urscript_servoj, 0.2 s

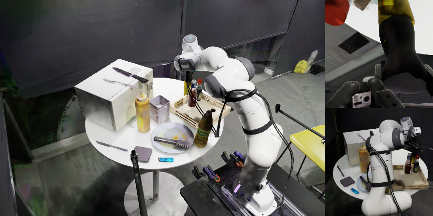R joints 26 35 -42 -89 8 142 29, 777 -156 210, 38 -32 -87, 63 77 -1, 53. Camera -372 732 1031, 67 -39 -63, -50 -86 0
servoj([0.4559, 0.6138, -0.7359, -1.5596, 0.1366, 2.4822, 0.5134])
rq_move(101)

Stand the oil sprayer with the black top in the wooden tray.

servoj([0.4706, 0.5677, -0.7590, -1.5045, 0.1171, 2.4009, 0.5102])
rq_move(216)
